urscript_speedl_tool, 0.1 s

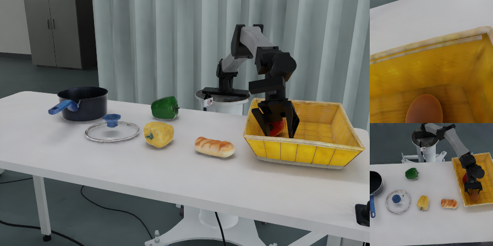R 263 407 971, -9 70 -71, -89 27 38, 56. Camera 441, 0 34 94, 100 0 0

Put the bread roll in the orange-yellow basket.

speedl(in_tool([0.029, -0.003, -0.151, 0.30, -0.25, -0.52]), a=5)
rq_move(61)
